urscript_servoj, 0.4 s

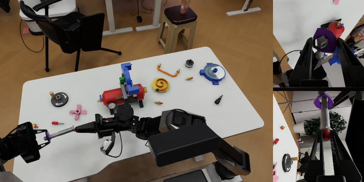R joints 60 139 -86 -57 23 -83, 253 241 185, 10 99 8, 8 -9 99, 12. L joints 30 89 -81 69 -35 -64, 247 353 205, 44 -36 -82, 89 8 44, 35. Camera -51 109 805, 55 -16 -82, -27 -96 0
servoj([1.0459, 2.4272, -1.5070, -0.9945, 0.3947, -1.4445]) # right
rq_move(223) # right
servoj([0.5205, 1.5518, -1.4196, 1.2049, -0.6040, -1.1160]) # left
rq_move(160) # left

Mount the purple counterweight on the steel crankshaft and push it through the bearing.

rq_move(255) # right
servoj([0.4655, 1.5244, -1.3842, 1.1554, -0.5907, -1.1846]) # left
rq_move(255) # left
